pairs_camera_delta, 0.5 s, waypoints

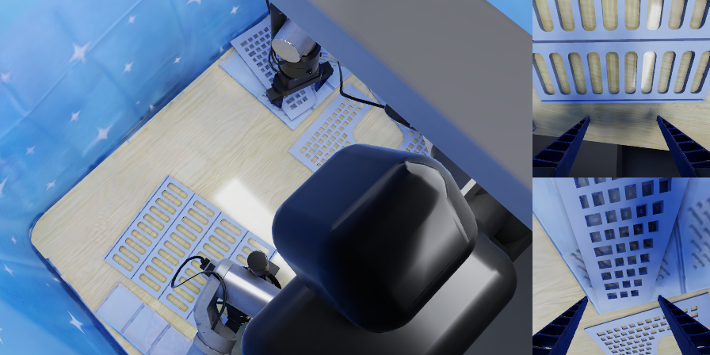R 80 -205 1219, -1 27 96, 89 -44 13, 103. L -28 275 1094, 1 27 96, 57 -79 22, 102. Camera 1156, 0 -27 -96

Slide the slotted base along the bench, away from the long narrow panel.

R: position x=+0 y=+0 z=+0 grip=+1 | L: position x=-2 y=+1 z=+5 rotation rx=-0.2 ry=-0.7 rz=-0.1 grip=+1
